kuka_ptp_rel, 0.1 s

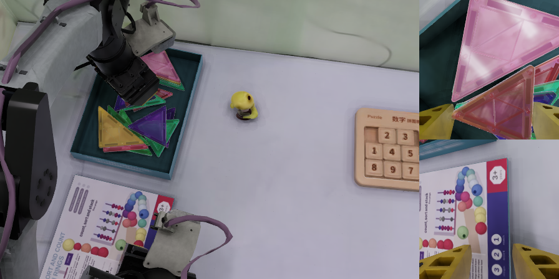R joints 77 95 53 -25 27 83, 154 92 59, 53 22 -82, -11 -94 -33, 34. L joints -5 127 98 -55 5 35, 445 178 30, 11 -9 -99, -65 -76 0, 62. Camera 56 -2 817, 35 4 -94, 11 -99 0

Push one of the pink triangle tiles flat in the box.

R: GRIP(33.9)
L: PTP_REL {A1 0.01, A2 -0.25, A3 -0.52, A4 0.09, A5 0.35, A6 2.55}
L: GRIP(59.4)
